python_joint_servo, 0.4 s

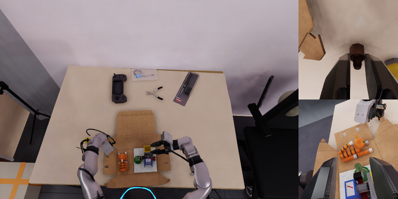R joints -82 -59 73 28 81 16 76, 304 -42 167, -15 95 -26, 93 4 -37, 35. L joints -96 50 -119 50 3 -28 -43, 371 264 22, 23 25 -94, -72 70 1, 16. Camera 67 -23 1098, 48 1 -87, 5 -100 2
right.servo_j([-1.434, -1.025, 1.280, 0.484, 1.421, 0.276, 1.320])
right.gripper.move(0.035)
left.servo_j([-1.680, 0.867, -2.084, 0.876, 0.048, -0.488, -0.747])
left.gripper.move(0.016)

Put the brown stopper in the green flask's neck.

right.gripper.move(0.036)
left.servo_j([-1.737, 0.954, -2.074, 0.793, 0.040, -0.517, -0.754])
left.gripper.move(0.002)
